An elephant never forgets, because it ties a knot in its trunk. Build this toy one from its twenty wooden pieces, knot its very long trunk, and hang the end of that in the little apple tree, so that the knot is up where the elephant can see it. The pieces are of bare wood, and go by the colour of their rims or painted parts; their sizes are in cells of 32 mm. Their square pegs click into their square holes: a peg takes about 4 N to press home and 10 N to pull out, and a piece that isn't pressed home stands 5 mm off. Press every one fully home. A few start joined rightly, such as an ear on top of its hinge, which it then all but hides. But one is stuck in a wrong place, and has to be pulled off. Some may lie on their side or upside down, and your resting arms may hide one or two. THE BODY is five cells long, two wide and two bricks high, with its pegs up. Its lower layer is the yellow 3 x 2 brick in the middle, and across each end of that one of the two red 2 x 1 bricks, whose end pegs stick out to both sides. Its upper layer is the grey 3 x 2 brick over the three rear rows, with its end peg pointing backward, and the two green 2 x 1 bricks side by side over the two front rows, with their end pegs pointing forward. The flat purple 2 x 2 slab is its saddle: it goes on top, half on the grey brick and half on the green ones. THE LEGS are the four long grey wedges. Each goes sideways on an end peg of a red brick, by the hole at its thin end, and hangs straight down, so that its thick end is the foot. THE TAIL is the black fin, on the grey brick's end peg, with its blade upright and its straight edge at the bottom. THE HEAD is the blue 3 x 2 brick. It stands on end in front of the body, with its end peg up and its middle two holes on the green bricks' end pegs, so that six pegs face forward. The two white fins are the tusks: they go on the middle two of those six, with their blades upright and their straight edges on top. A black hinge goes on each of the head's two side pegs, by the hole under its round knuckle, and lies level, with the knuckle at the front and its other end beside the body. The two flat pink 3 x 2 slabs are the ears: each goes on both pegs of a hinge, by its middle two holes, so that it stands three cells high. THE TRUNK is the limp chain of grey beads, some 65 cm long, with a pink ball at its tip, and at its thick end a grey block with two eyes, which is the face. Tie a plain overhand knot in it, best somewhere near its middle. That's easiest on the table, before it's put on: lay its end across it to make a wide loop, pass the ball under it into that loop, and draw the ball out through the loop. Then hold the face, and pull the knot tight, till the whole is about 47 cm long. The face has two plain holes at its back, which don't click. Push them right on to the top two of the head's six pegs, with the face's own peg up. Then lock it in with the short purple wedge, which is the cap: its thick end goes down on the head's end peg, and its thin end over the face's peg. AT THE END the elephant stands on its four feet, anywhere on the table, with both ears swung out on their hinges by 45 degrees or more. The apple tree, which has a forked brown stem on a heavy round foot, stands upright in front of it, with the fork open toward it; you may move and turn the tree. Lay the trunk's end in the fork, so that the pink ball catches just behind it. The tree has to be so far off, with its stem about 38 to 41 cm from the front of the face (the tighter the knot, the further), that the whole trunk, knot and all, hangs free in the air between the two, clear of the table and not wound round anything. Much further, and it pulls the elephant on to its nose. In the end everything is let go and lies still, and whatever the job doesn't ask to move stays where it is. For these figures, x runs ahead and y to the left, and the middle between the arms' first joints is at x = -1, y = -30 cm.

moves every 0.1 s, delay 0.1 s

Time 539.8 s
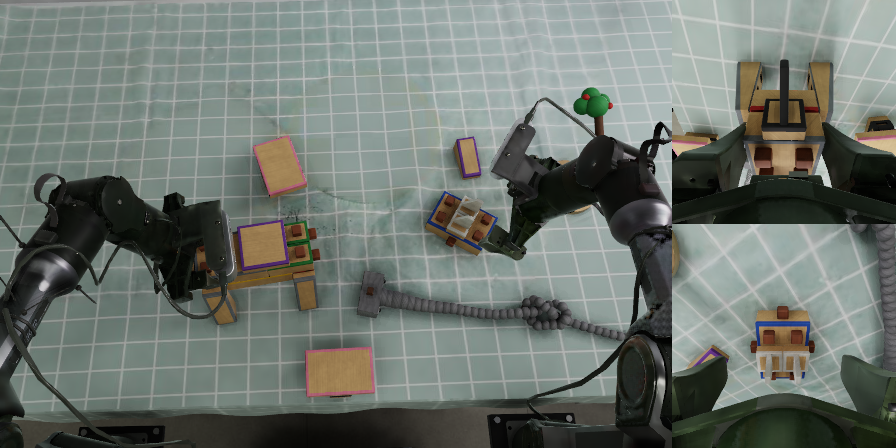C567 R556692335471594516451499413099 L453689316532595505482501598063

L489522488493502506490
L488525486491502507490
L487527484490502508490
L486529483490502508490
L485530483489503508490
L484531481489503509490
L483531481488503509490
L482532480488503510490
L482532480488503510490
L482532481489503510490
L482532481489503509490
L482532481489503509490
L482532480488503509490
L482532480488503509490
L482532480488503509490
L482532480488503509490
L482532481489503509490
L482532481489503509490
L482532481489503509490
L482532480488503509490
L481534478487504510490
L479536476486504511490
L479537477486504511490
L478539476486504512490
L477540474485504512490
L477540474485504512490
L477540474485504512490
L477540474485504512490
L477540474485504512490
L477540474485504512490
L477540474485504512490
L477540474485504512490
L477540474485504512490
L477540474485504512490
L477540474485504512490
L484529482489503508490
L491518490494502505490
L494511495496501503490
L498505498499500502490
R500500499501500502490 L497509496497500502526
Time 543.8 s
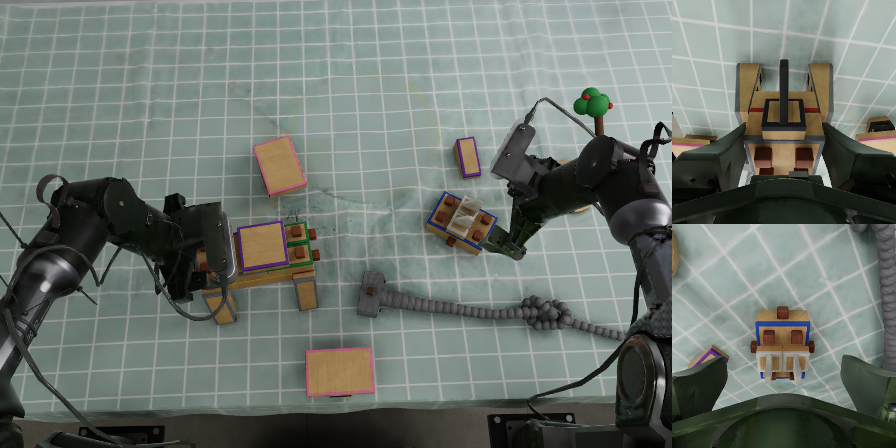C567 R556692335471594516451499413099 L453689316532595505482501598063

R499500498502500504490 L496510496497500503526
R499499499505500509495 L496510495496501503521
R499497500508500512500 L496509495497501503500
R499495502510500511500 L497505496497501501500
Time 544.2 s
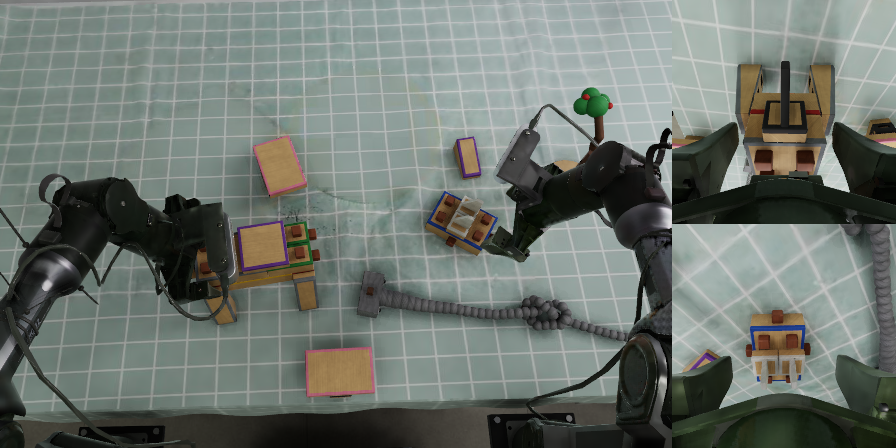C567 R556693333463592516450495413090 L453690315531595504482502598088

R499493504510501509500 L498502496498500500500
R499492505508501505500 L501491498499500496500
R500493505506501502500 L504480500501500491500
R500494505504500500500 L511469498503500489500
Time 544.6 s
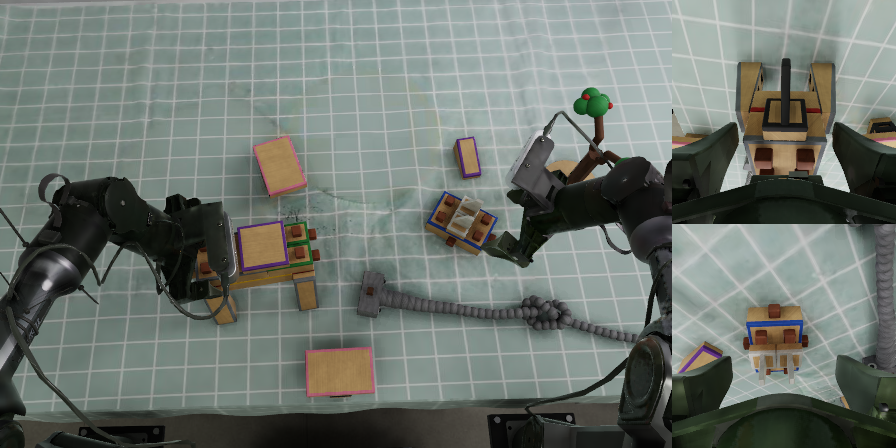C567 R556693333457588521450495414090 L453689316534594505481502598088

R500495504504500500500 L516465495504500489500
R500495504504500500500 L514472494503500491500
R500495504503500500500 L516480496501500494500
R500495504503500500500 L518486497499501496500
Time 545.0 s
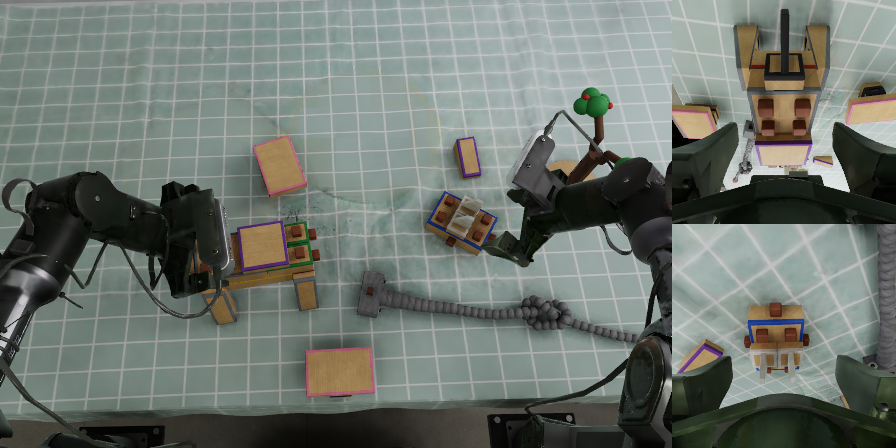C567 R556693333456587521450496413090 L458679316544589511481497598088

R500495503503501500500 L518489498499501497500
R500495504503501499500 L516492497498501498500
R500495504503501499500 L513496497497501498500
R500495503503500500500 L508499498497500499500
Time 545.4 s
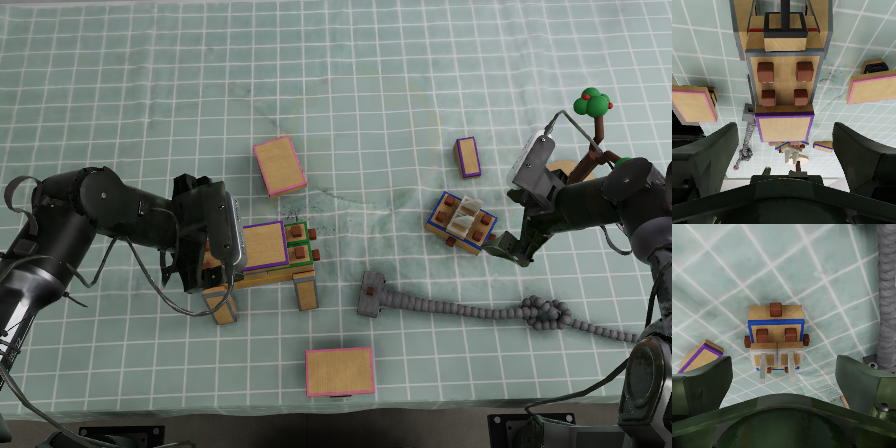C567 R556693333456587521450496413090 L464674317548587513481496598088

R500495503503500500500 L506502499497500500500
R500495503503500500500 L506504500496501500500
R500495504503501500500 L507504502496501500500
R500495504503501499500 L507504502496501500500
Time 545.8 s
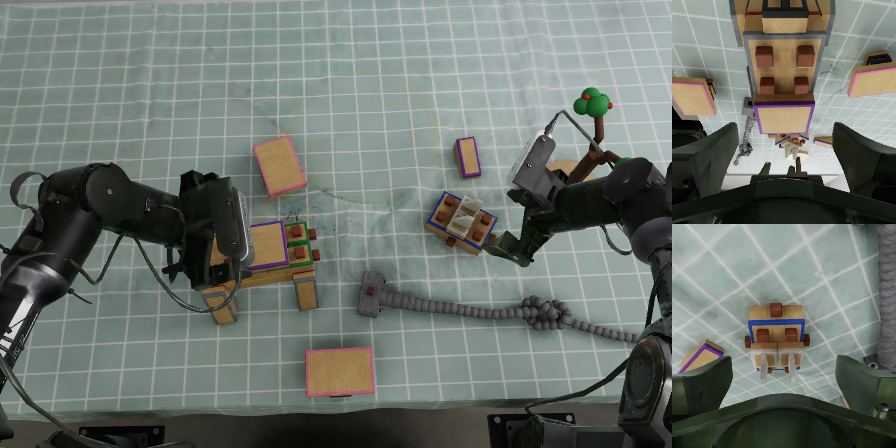C567 R556693333456587521450496413090 L466673318549586512481497598088

R500495504503501499500 L507504502497501500500
R499495504503500500500 L505504500497501500500
R499495503503500500500 L503504499497501501500
R499495503 L501504498
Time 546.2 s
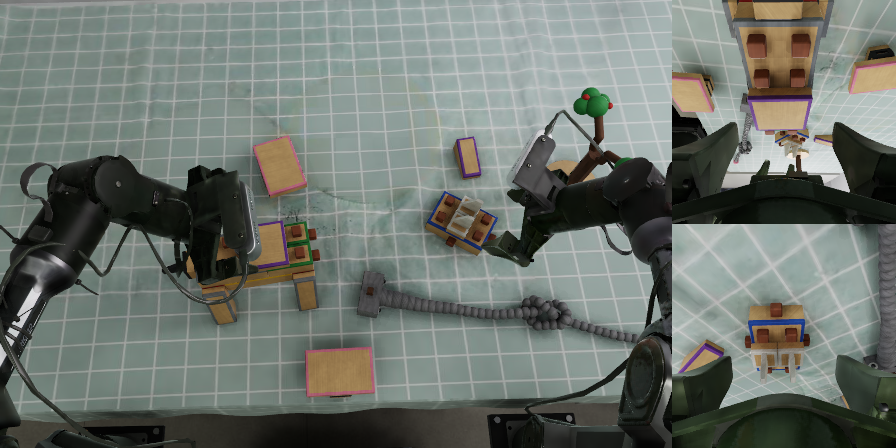C567 R556693333456587521450496413090 L468673319550586511482498598088

R499495503503500500500 L500504498
R499495503503500500500 L499505497497500501500
R499495504503501500500 L499505497497500501500
R500495504503501500500 L499505497497500501500
R499495504503500500500 L499505497
R499495503 L499505497497501501500
R499495503503501500500 L499505497
